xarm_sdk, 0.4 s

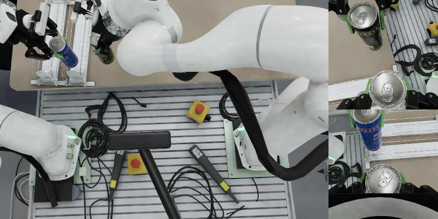R 261 159 232, 8 51 -86, 99 -16 0, 54. L 249 278 229, -9 -54 -84, -98 17 0, 52. Camera -142 -24 992, 23 -2 -97, -5 -100 1
right.set_servo_cartesian([261.3, 158.5, 232.0, 179.8, -31.0, 81.1])
right.set_gripper_position(524)
left.set_servo_cartesian([249.3, 278.0, 229.2, -179.7, -33.1, -100.1])
left.set_gripper_position(504)

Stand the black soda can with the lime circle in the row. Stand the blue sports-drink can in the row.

right.set_servo_cartesian([284.6, 99.4, 226.7, 179.9, -31.2, 82.8])
right.set_gripper_position(140)
left.set_servo_cartesian([258.8, 217.7, 229.4, -179.6, -33.4, -100.0])
left.set_gripper_position(121)
